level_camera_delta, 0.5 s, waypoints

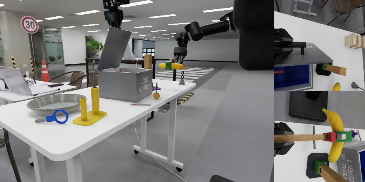R 283 74 1144, -26 87 -43, -85 0 53, 16. L -116 -100 938, 1 89 46, 88 21 -42, 15. Camera 240, 0 23 97, 100 0 0

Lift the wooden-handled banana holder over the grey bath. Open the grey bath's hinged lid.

R500500500500500500487 L500498500500501500515
